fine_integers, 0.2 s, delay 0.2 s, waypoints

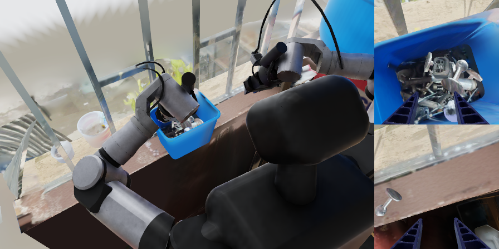R 475 -290 153, 53 0 -85, -15 -98 -9, 40. L 470 39 183, 51 -22 -83, -17 -97 15, 45. Camera -90 274 884, 56 -28 -78, -45 -89 0
47537,-28974,15344,-29636,2698,-8419,3960,47017,3859,18333,28245,-1856,8104,4507

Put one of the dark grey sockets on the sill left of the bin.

47429,-29049,15271,-29652,2686,-8378,4046,48360,2518,16333,28237,-1846,7998,4402
